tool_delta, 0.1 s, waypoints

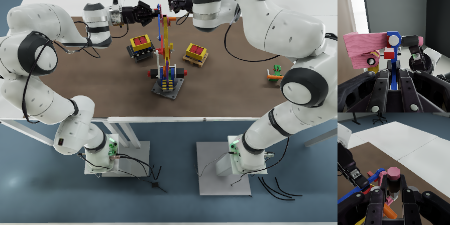R 8 585 840, -68 33 65, 69 -2 73, 23. L -64 634 817, 100 -3 3, -3 -100 -7, 10. Camera 982, -2 91 42, 100 2 0

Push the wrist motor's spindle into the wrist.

R505490522501500502477 L500500500501500499490
